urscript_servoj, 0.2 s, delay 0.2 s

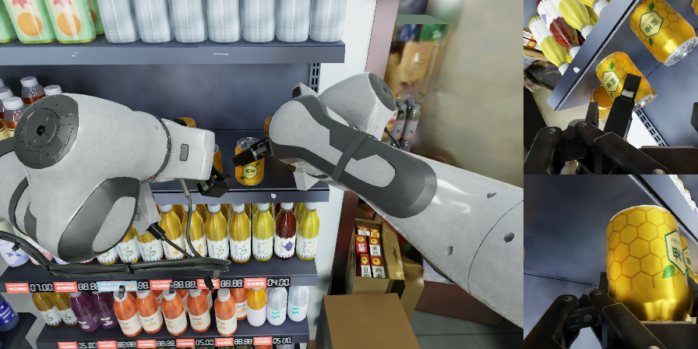R joints 41 -9 -7 -108 37 141 -47, 518 158 78, 33 71 -62, -88 47 6, 65. L joints -25 -61 7 -142 18 135 26, 394 192 141, 81 -15 -57, 50 68 54, 89. Camera -108 2 474, 81 16 -57, 19 -98 0
servoj([0.7231, -0.1505, -0.1170, -1.8871, 0.6446, 2.4597, -0.8263]) # right
rq_move(67) # right
servoj([-0.4357, -1.0711, 0.1209, -2.4798, 0.3061, 2.3629, 0.4454]) # left
rq_move(0) # left

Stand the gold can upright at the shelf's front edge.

servoj([0.7262, -0.0992, -0.0871, -1.8537, 0.5674, 2.4991, -0.7928]) # right
rq_move(181) # right
servoj([-0.4375, -1.0702, 0.1250, -2.4743, 0.3045, 2.3604, 0.4487]) # left
